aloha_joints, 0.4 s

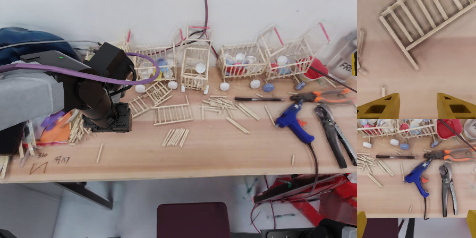R joints -13 77 97 -83 -6 -12, 276 -358 296, 46 0 -89, 0 -100 0, 93. L joints -32 97 68 -51 -4 -30, 290 144 71, 18 -2 -98, -3 -100 2, 30. Camera 53 5 544, 47 -4 -88, -4 -100 2
[-0.555, 1.701, 1.185, -0.892, -0.075, -0.524, 0.33, -0.231, 1.344, 1.687, -1.441, -0.107, -0.203, 1.00]

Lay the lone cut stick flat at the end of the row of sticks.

[-0.453, 1.545, 0.986, -0.914, 0.003, -0.344, 0.34, -0.231, 1.344, 1.687, -1.441, -0.107, -0.203, 1.00]
